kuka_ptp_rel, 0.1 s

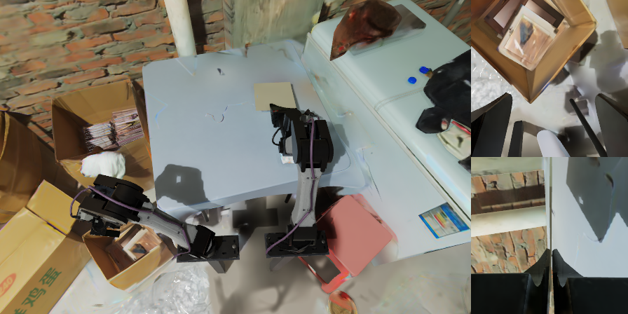R joints -2 125 54 59 -3 89, 545 -127 768, 98 2 -22, -22 -1 -98, 2. L joints 70 128 53 19 -2 -15, 148 535 586, 17 54 -83, 98 -12 12, 82. Camera -160 48 1639, 48 -1 -88, -5 -100 -2

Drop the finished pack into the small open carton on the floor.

R: PTP_REL {A1 0.01, A2 0.06, A3 0.00, A4 0.14, A5 0.02, A6 -0.05}
R: GRIP(0.0)
L: PTP_REL {A1 -0.82, A2 -1.64, A3 -0.59, A4 -0.71, A5 -0.17, A6 1.26}
L: GRIP(85.1)
